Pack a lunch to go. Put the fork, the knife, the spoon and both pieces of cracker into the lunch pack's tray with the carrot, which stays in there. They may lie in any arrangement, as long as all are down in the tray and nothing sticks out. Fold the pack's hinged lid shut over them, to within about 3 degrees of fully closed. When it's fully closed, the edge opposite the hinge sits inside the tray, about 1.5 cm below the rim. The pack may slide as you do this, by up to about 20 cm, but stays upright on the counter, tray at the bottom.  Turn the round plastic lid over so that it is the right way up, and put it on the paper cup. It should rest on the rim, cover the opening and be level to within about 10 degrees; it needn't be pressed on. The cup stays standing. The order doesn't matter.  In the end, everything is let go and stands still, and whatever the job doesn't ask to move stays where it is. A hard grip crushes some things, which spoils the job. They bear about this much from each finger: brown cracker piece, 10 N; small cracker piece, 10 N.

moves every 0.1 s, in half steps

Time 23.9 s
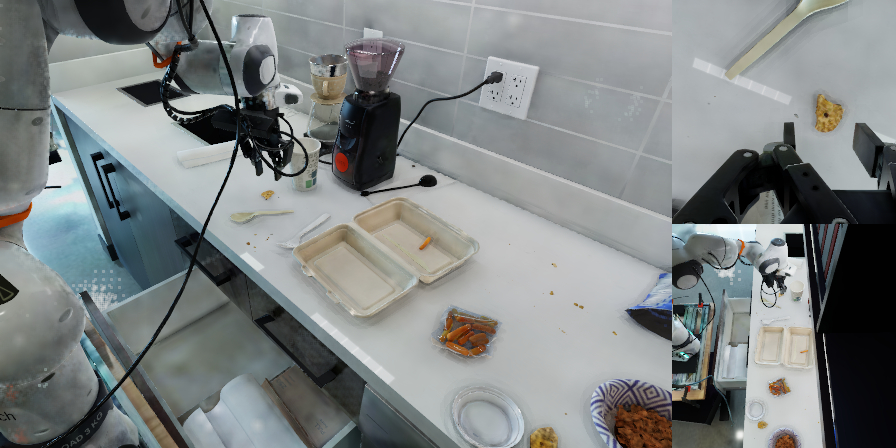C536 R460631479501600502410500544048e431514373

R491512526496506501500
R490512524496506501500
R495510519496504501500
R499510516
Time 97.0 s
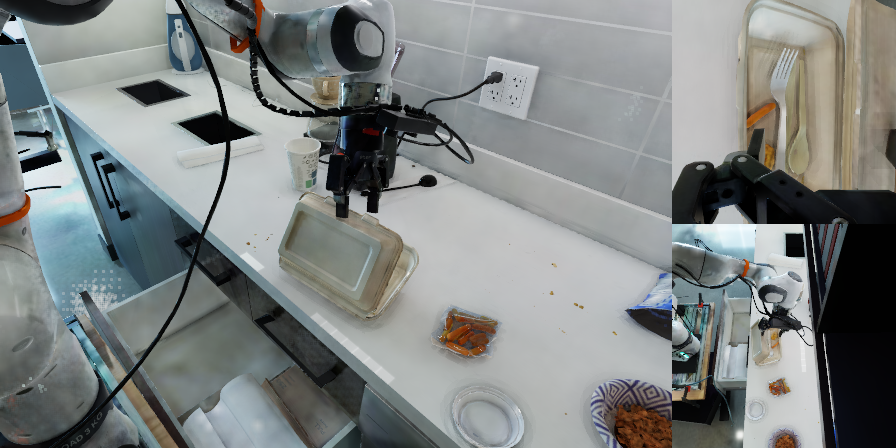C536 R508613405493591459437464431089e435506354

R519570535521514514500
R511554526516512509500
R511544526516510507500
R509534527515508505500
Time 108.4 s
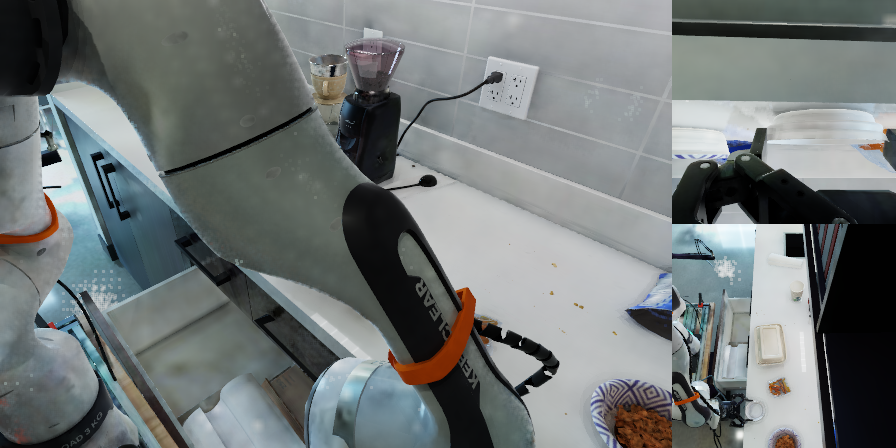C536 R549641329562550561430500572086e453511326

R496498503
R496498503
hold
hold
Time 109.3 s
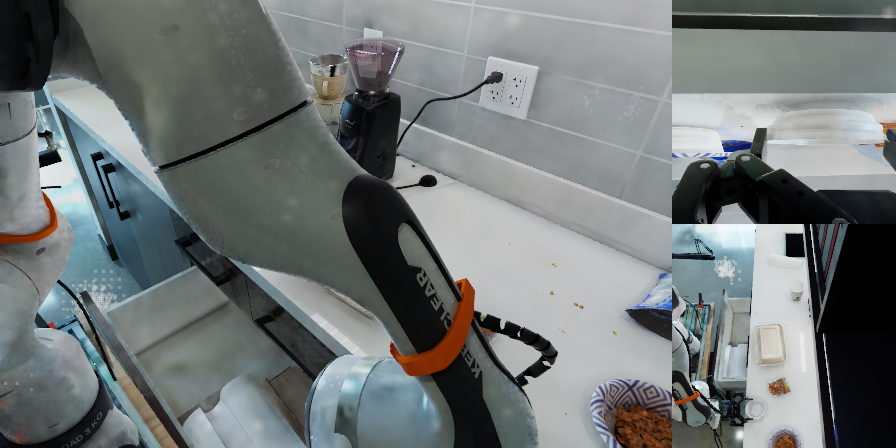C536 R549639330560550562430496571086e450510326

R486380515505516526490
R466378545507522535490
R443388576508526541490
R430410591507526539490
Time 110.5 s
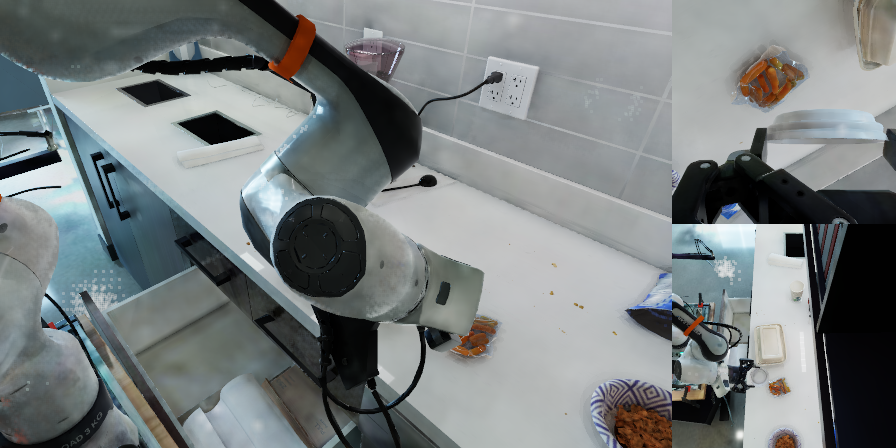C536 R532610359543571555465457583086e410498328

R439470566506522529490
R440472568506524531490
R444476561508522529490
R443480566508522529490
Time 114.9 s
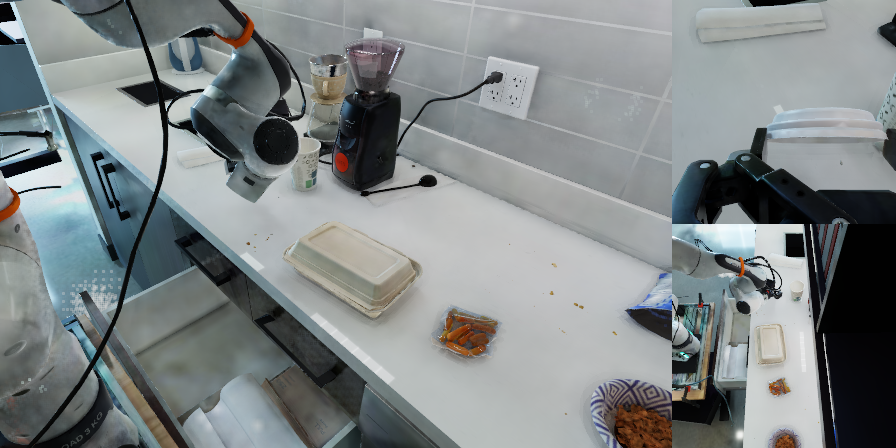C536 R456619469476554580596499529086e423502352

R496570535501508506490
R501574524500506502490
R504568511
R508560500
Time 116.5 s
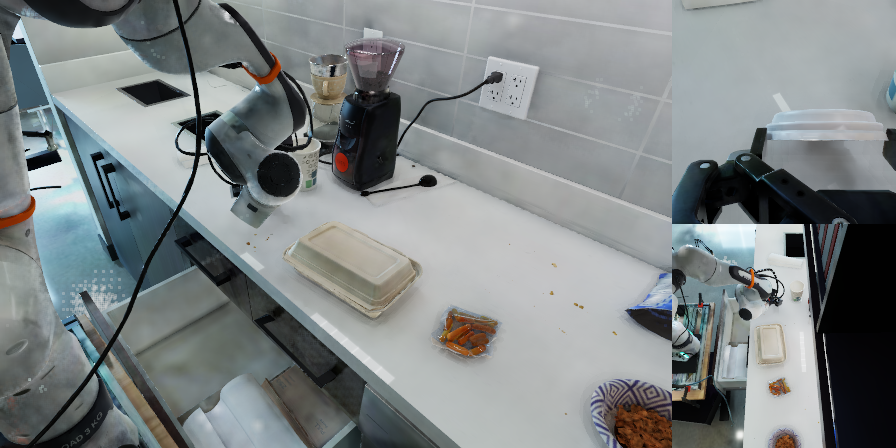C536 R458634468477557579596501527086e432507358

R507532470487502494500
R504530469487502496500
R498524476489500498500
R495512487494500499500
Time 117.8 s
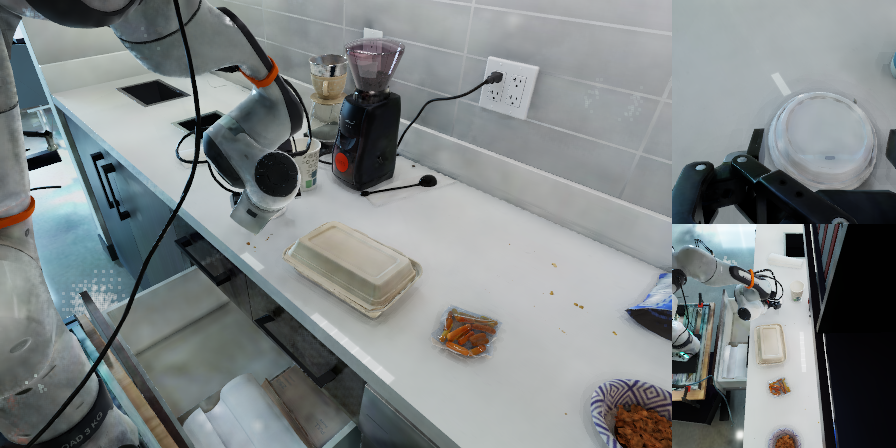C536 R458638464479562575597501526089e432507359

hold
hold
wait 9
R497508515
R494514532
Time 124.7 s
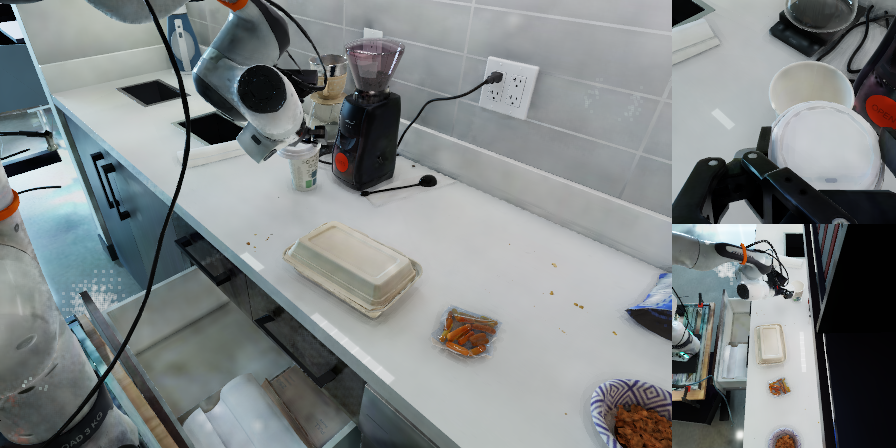C536 R478607476506561579600501492079e423503354

R505504580
R508508584494502499490
R510512584492502500490
R512514573494504501490
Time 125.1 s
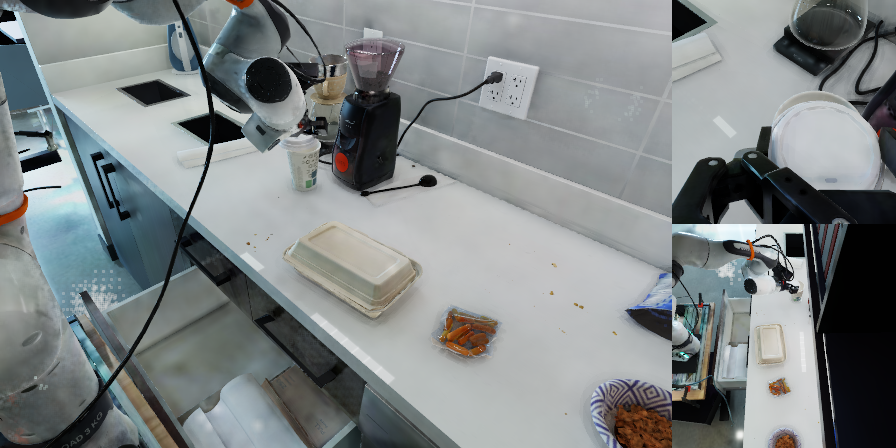C536 R478608487505561579600501494079e428506359

R510516563494504501490
R511520547496504501490
R511522535496506499490
R508524523496506499490
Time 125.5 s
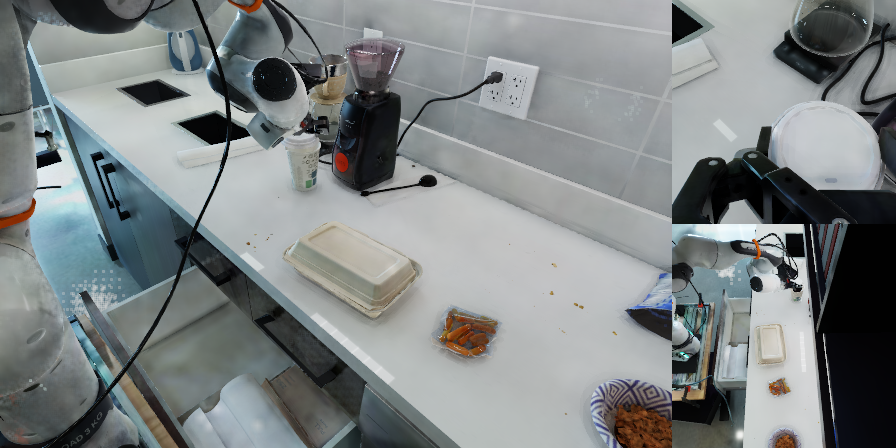C536 R479610493504562579600502493079e432509364

R505524515496504499490
R504516509
R503508507
R503502506
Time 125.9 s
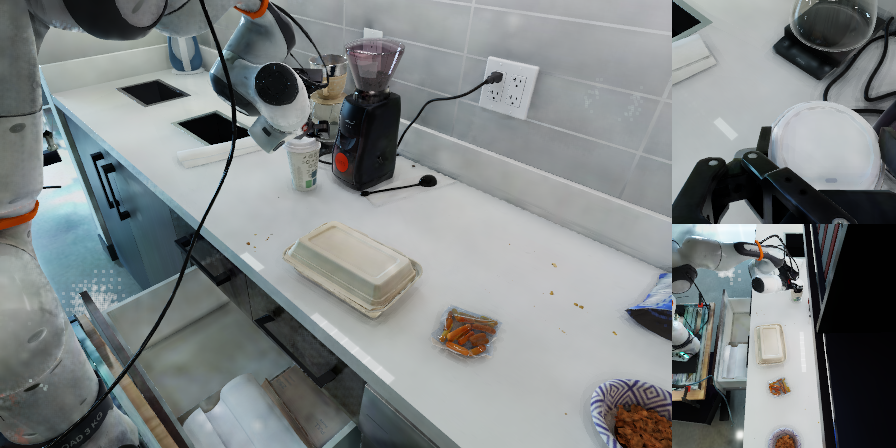C536 R479613494504562578600503493079e433511366

R503500506497504496490
R503500504497504496490
R503500504497504496490
R501500504
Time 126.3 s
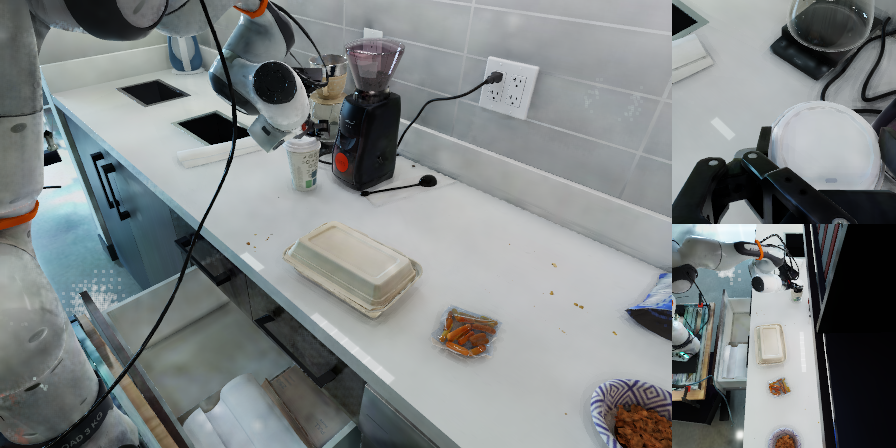C536 R480613494505563578600502492079e433511366

hold
R500500502500502498514
R502500500500500500510
R501484496500500500510
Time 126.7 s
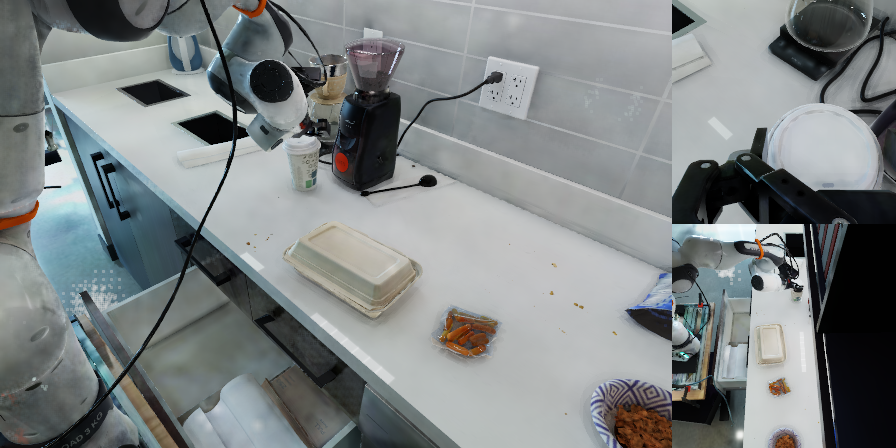C536 R480613494506563577600501491087e433511367

R500470492
R499444464
R494420434
R488402403
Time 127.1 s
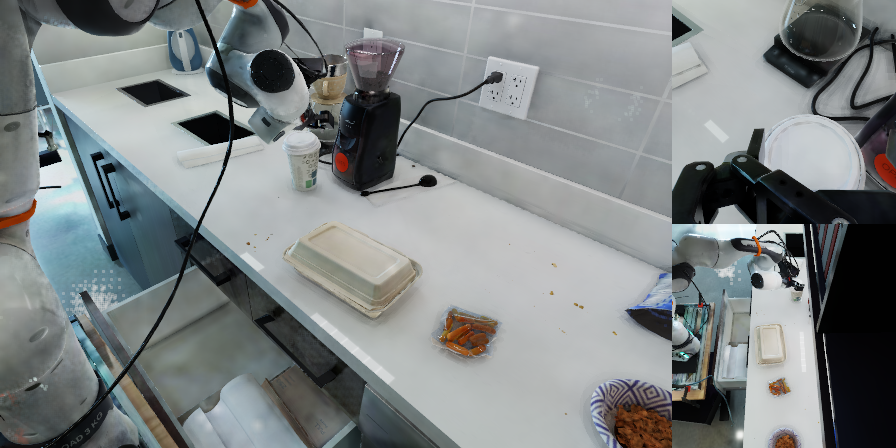C536 R482606493508562578600499490089e431509364

R478396382
R471426398
R470460418497496505500
R472490440495496507500
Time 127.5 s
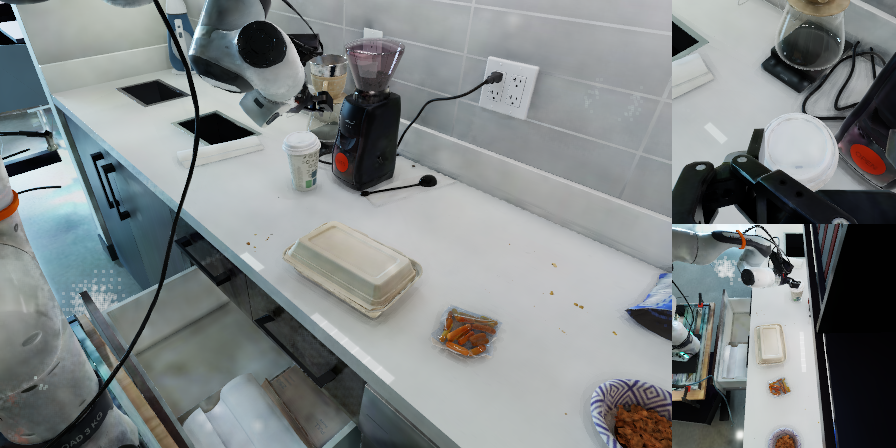C536 R481594484509561578599498490089e421503354

R478506457495496507500
R484510466495496507500
R487508472497496507500
R490502478
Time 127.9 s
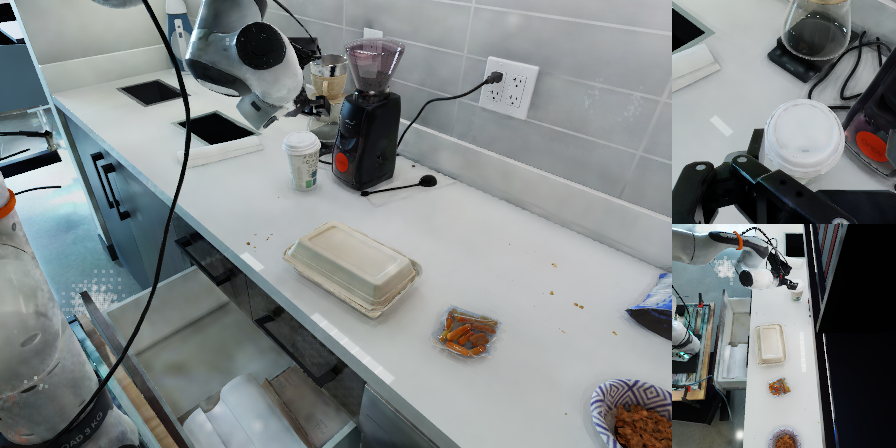C536 R479596481507563577600500491089e420502352

R493496483
R494494491
R495494497
hold
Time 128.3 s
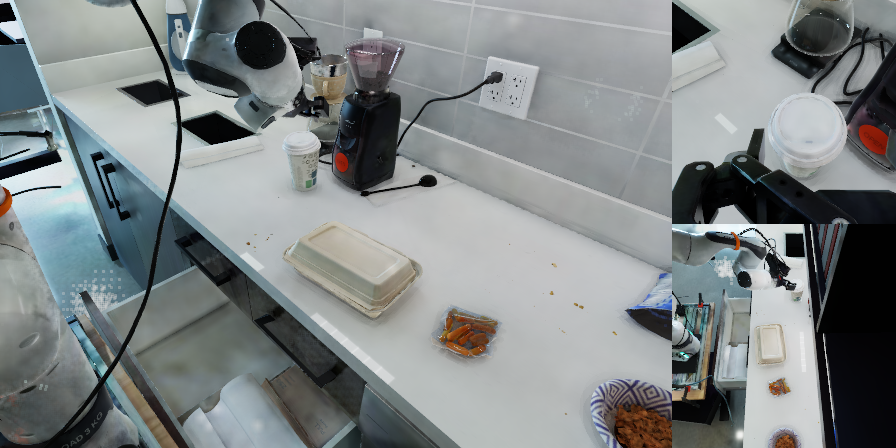C536 R478595479506563577600501492089e418501350

R501500504
R501502506
R503502506
R503502506
R503502506
R503502506
R503502506
R503502506
R502520524504500497500
R504538542507500495500
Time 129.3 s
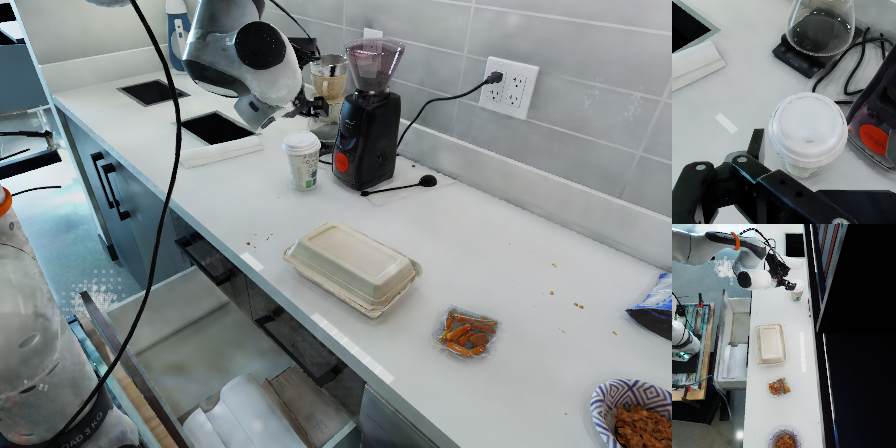C536 R478596479506562578600501492089e419501351

R503552558509500492500
R507562570510502490500
R511566571508502490500
R513562567506504491500
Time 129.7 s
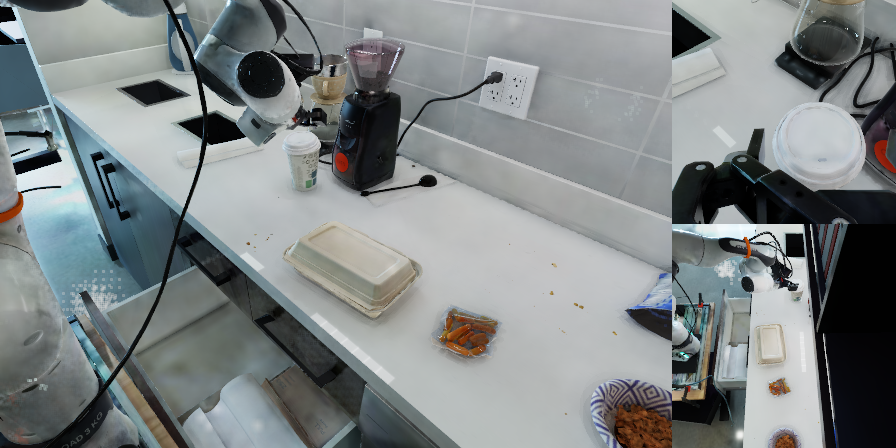C536 R477603487506558582600500493089e425505358

R514548552504504491500
R514542540500504492500
R512538530499504492500
R510528521499504494500
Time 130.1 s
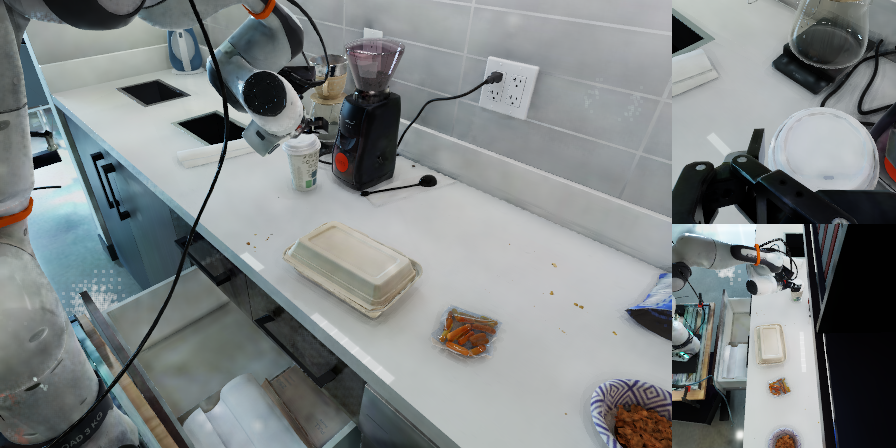C536 R478609492507555583600498493089e431508363

R507526513497504494500
R505526507497504494500
R505520505497504494500
R503514504497502496500
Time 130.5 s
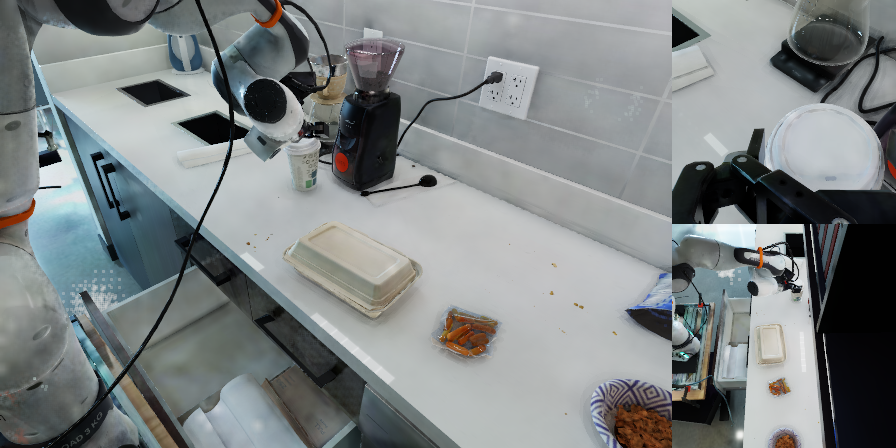C536 R479612493508555583600498492089e432510365

R503508504
R503506504
R503506504
R500506502
R500506502
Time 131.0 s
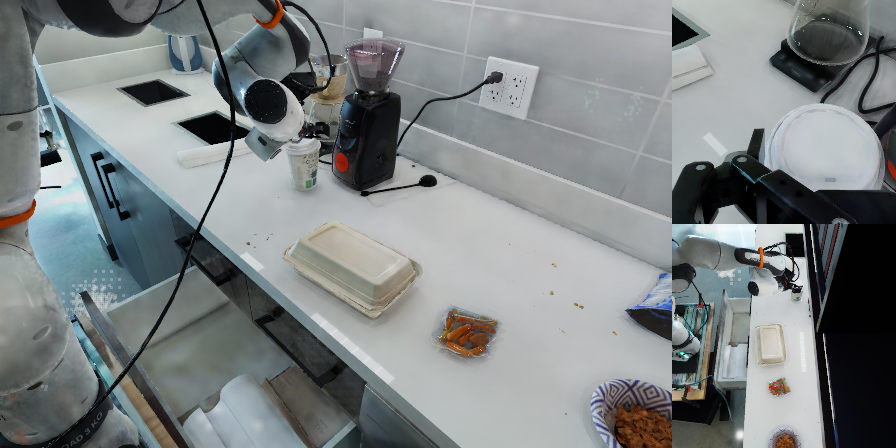C536 R479612494508556583600497492089e433510366

R500506500
R502502500498502498460
R502500500500502498460
R502498500500502498460
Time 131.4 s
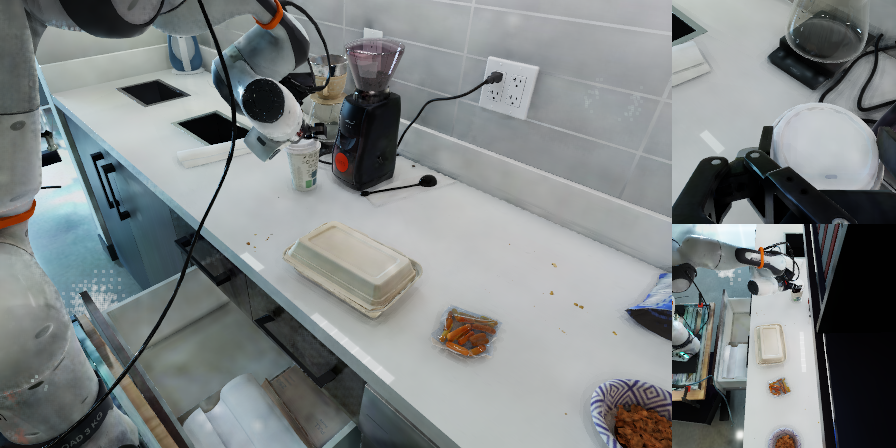C536 R479613494509556582600496492077e433511366

R502498500500502500460
R500492500500500500460
R500484500500500500460
R500484502495500505490
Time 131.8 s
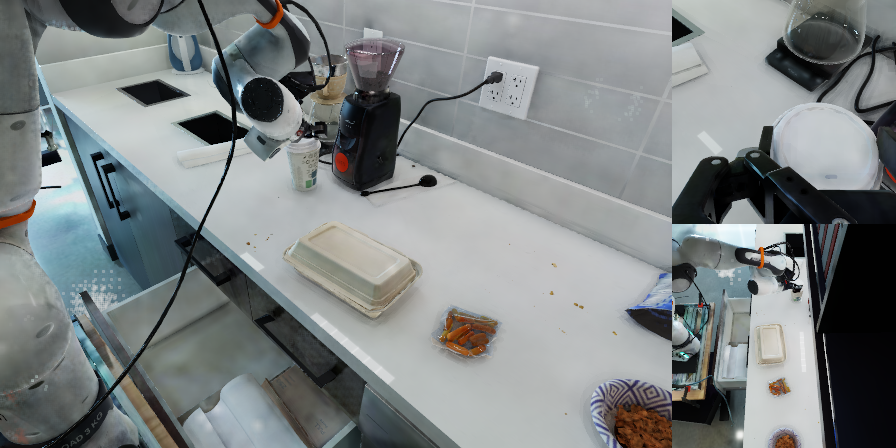C536 R479612494510556582599495491077e432511366

R501486504491500508490
R499488506490500510490
R500492508488500512490
R499498506492500512490
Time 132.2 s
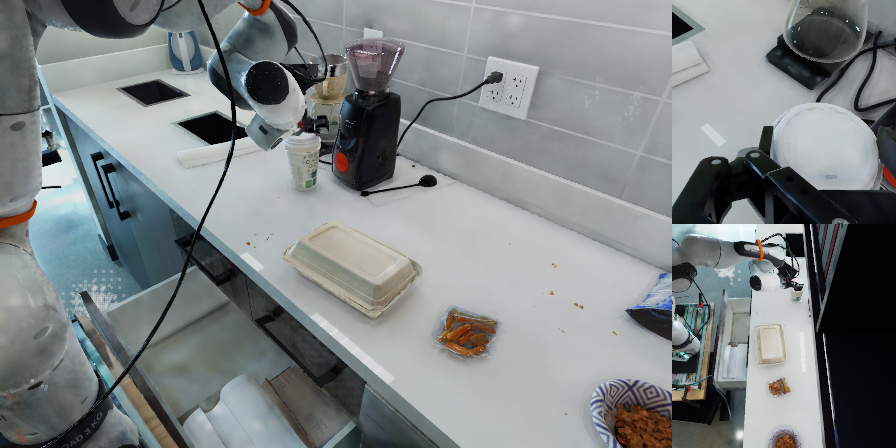C536 R480610495508561579600497492077e432511366

R498502502496500509490
R498504500497500507490
hold
hold
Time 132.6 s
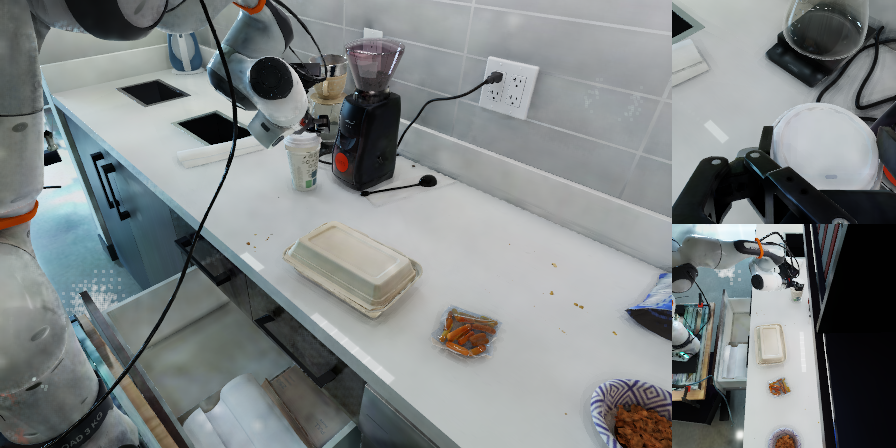C536 R480611495507562578600499492077e433511367

R496500499
R496500499
R497500496
R497502494
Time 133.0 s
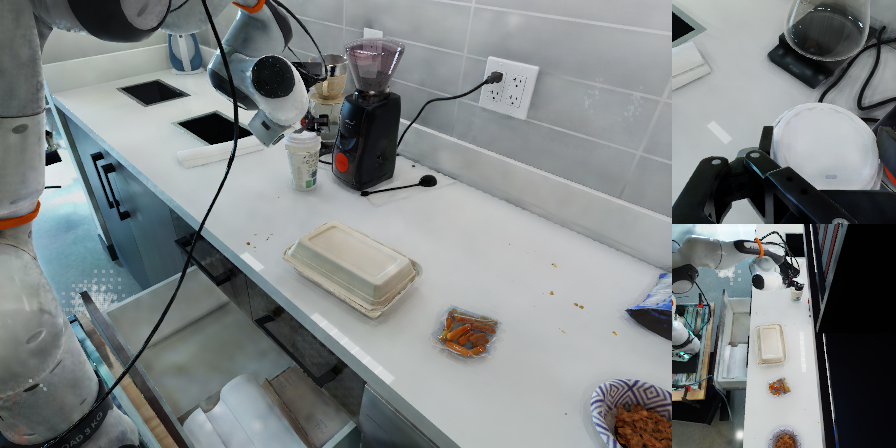C536 R480610496506562578600500491077e434511366

R497502494
R497502494
R495502495
R497502496
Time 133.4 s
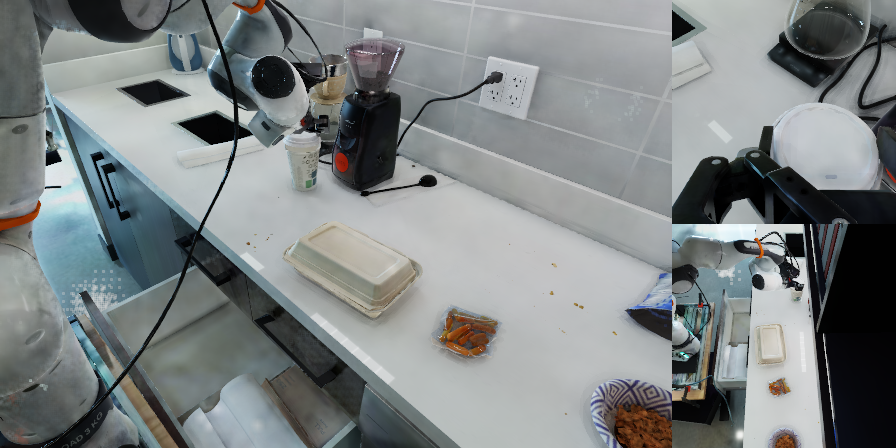C536 R480611496506562578600501492077e434511366

R497500496
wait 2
R500496498
R500496498
R499498496
R500500492
R500504492
R501506494
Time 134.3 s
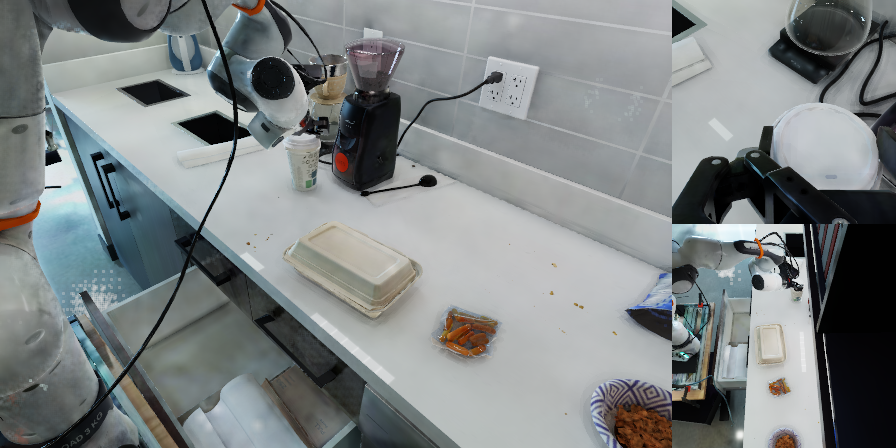C536 R480612495506563577600501492077e434511366

R501504496
hold
hold
hold
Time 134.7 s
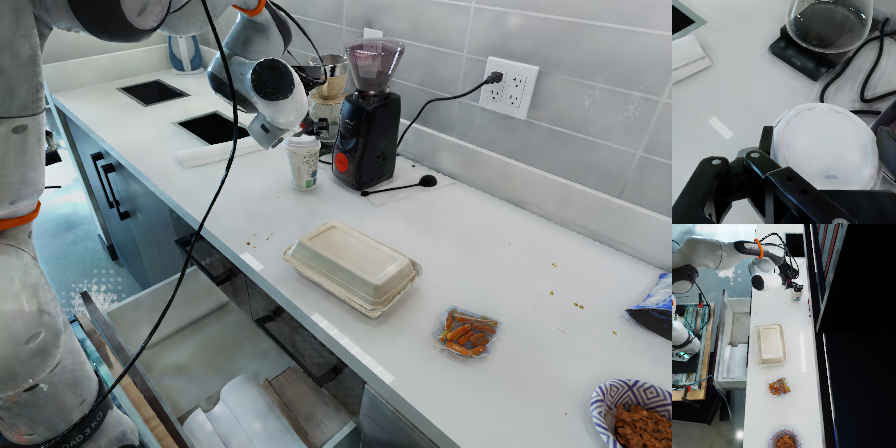C536 R480612494506563577600501492077e434511366

hold
hold
hold
hold
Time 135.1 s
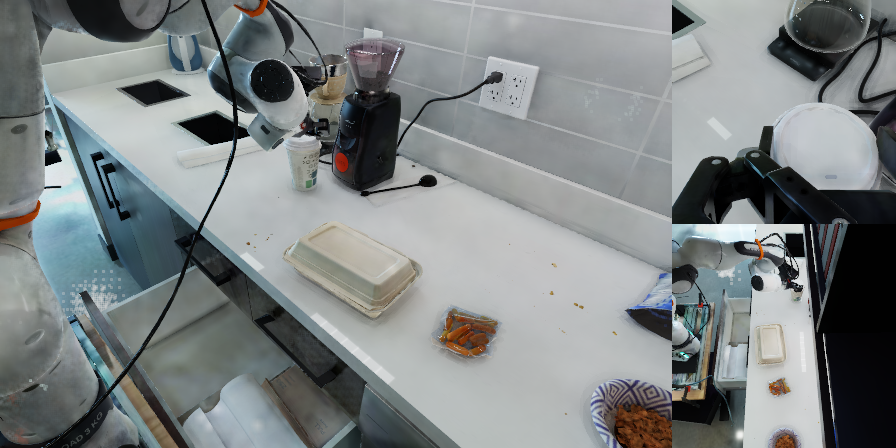C536 R480612494506563578600500491077e434511366

R500498502502500502514
R500498502502500502512
R500498502502500500512
R498498502500500500505
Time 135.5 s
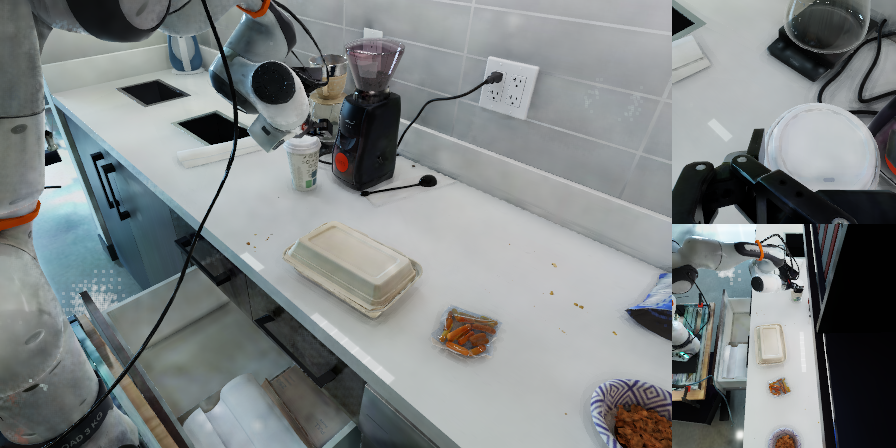C536 R480612494506562578600501491089e434511366

R498486502
R499476504
R496460491
R494448477
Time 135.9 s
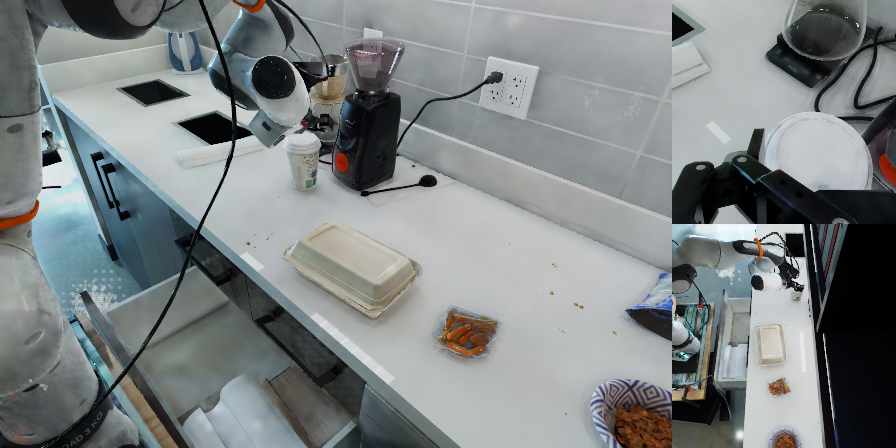C536 R481609494507562579600500492089e432510365

R489440453
R487436433
R484434417
R483434412
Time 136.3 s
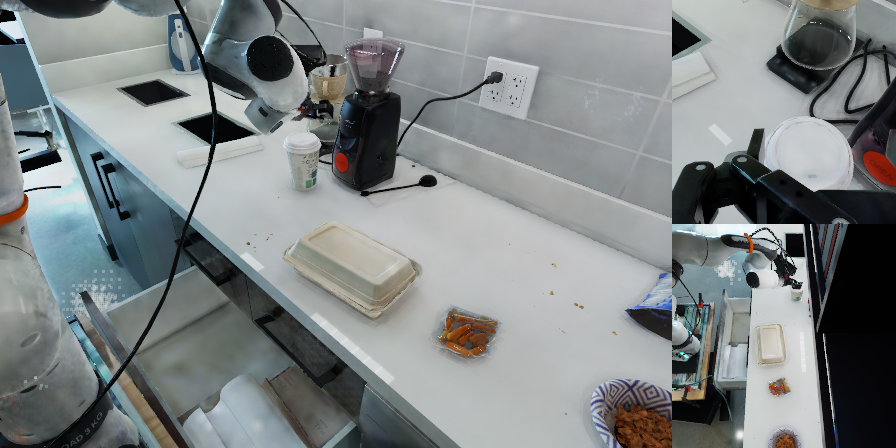C536 R481599488507561579600500492089e426505358

R485454430
R486476450
R488496470
R490508481
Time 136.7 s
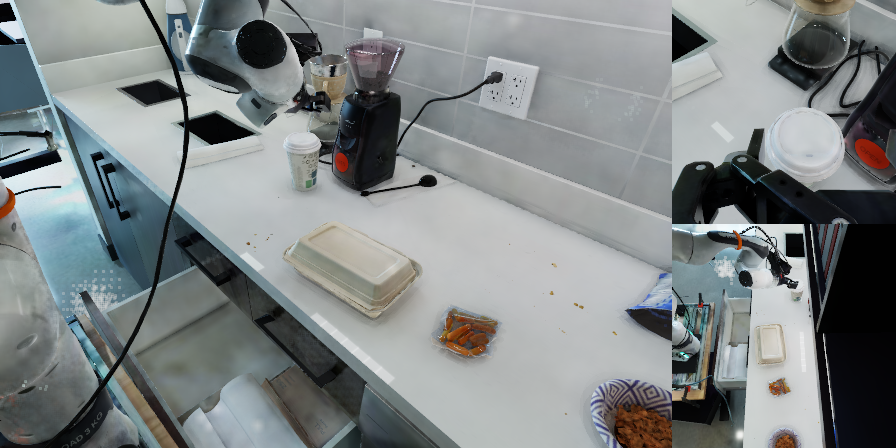C536 R479593482507561579600500491089e419501351

R496510489
R499508492
R499504496
hold
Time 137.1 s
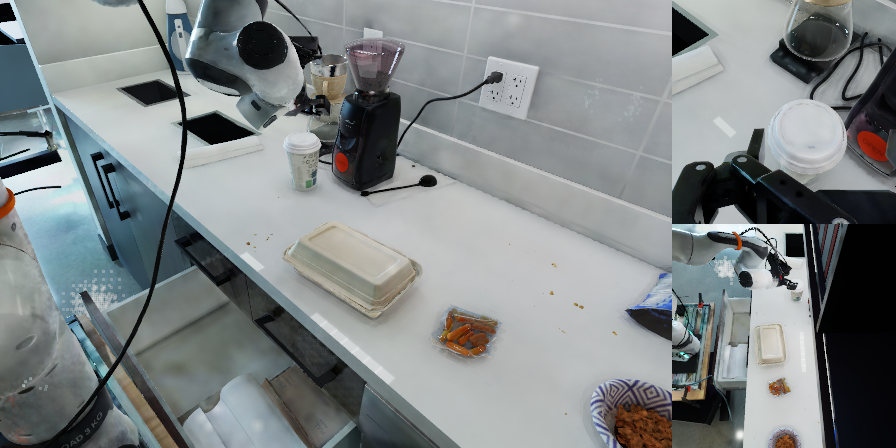C536 R479595481506562578600501492089e419501351

hold
hold
hold
hold
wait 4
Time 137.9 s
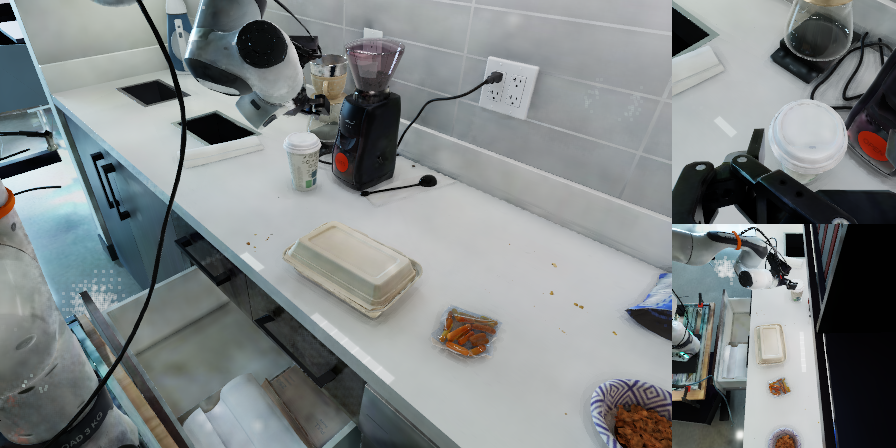C536 R479594481506562578600501492089e419501351

hold
hold
hold
hold
